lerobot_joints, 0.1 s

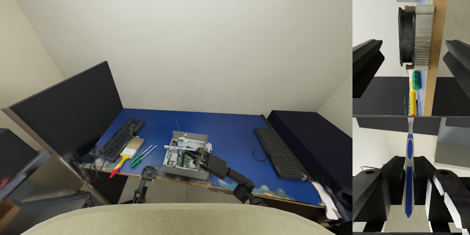R joints -91 83 80 -71 128 74 60, 479 -61 259, 32 88 35, -94 34 0, 9. L joints -65 -84 143 -61 137 68 -51, 412 186 25, 98 -19 -1, -1 0 -100, 64. Torso joints 247. Base. Camera 115 0 771, 78 0 -63, 0 -100 0
{"right_j1.pos": -90.6, "right_j2.pos": 82.7, "right_j3.pos": 80.1, "right_j4.pos": -71.0, "right_j5.pos": 127.6, "right_j6.pos": 74.0, "right_j7.pos": 59.8, "right_grip.pos": 11, "left_j1.pos": -65.2, "left_j2.pos": -84.1, "left_j3.pos": 143.4, "left_j4.pos": -61.3, "left_j5.pos": 137.1, "left_j6.pos": 68.3, "left_j7.pos": -50.6, "left_grip.pos": 82, "t1.pos": 246.9, "forward.pos": 0.0, "left.pos": 0.0, "turn_left.pos": 0.0}

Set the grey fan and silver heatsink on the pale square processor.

{"right_j1.pos": -90.6, "right_j2.pos": 82.7, "right_j3.pos": 80.1, "right_j4.pos": -71.0, "right_j5.pos": 127.6, "right_j6.pos": 74.0, "right_j7.pos": 59.8, "right_grip.pos": 0, "left_j1.pos": -67.2, "left_j2.pos": -85.9, "left_j3.pos": 143.0, "left_j4.pos": -59.2, "left_j5.pos": 137.0, "left_j6.pos": 68.0, "left_j7.pos": -50.7, "left_grip.pos": 73, "t1.pos": 246.9, "forward.pos": 0.0, "left.pos": 0.0, "turn_left.pos": 0.0}
